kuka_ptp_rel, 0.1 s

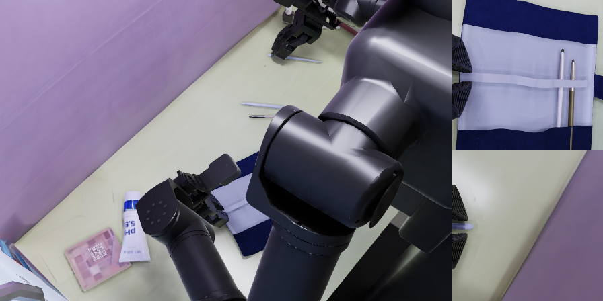R joints 5 -20 3 -90 11 42 36, 397 -295 23, 43 25 -87, 49 -87 -1, 16. L joints 5 34 -28 -92 -39 -5 -68, 226 146 17, -16 -40 -90, -93 36 0, 11. Camera -71 500 1220, 29 -36 -89, -78 -62 0

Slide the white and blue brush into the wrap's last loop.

R: PTP_REL {A1 -0.13, A2 0.04, A3 0.02, A4 0.56, A5 0.01, A6 -0.48, A7 -0.10}
R: GRIP(13.2)
L: GRIP(0.0)
